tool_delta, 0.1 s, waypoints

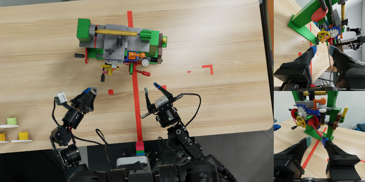R 48 1294 123, -48 20 86, 87 1 49, 29. L -161 1292 113, 50 24 83, 49 -87 -4, 35. Camera 1470, 0 100 8, 100 0 0

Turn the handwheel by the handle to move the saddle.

R500501492501501500516 L500500500500500500501
